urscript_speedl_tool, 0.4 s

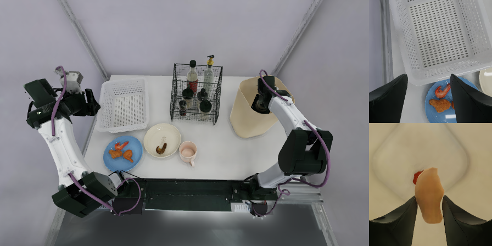R 363 710 468, 28 87 41, 87 -5 -48, 32. L -394 546 416, 8 56 83, 100 0 -9, 56. Camera 837, -1 86 51, 100 1 0

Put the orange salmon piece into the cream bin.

speedl(in_tool([-0.112, 0.006, 0.090, -0.05, -0.45, 0.00]), a=5) # right
rq_move(255) # right
speedl(in_tool([0.000, 0.000, 0.000, 0.00, 0.00, 0.00]), a=5) # left
rq_move(90) # left
